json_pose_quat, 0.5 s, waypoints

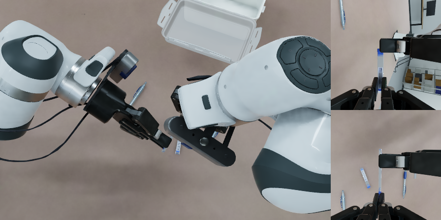R 285 -51 172, 23 33 -91, 41 82 40, 3. L 233 -6 163, -44 -80 -40, -22 -34 91, 10. Camera 0 -3 799, 43 -1 -90, 0 -100 1
{"right": {"position": [0.285, -0.051, 0.172], "rotation": [0.072, 0.231, 0.951, 0.193], "gripper": 0.003}, "left": {"position": [0.233, -0.006, 0.163], "rotation": [0.531, 0.808, -0.221, -0.124], "gripper": 0.010}}

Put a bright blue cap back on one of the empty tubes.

{"right": {"position": [0.280, -0.049, 0.172], "rotation": [0.071, 0.227, 0.952, 0.193], "gripper": 0.000}, "left": {"rotation": [0.532, 0.808, -0.220, -0.125], "gripper": 0.008}}
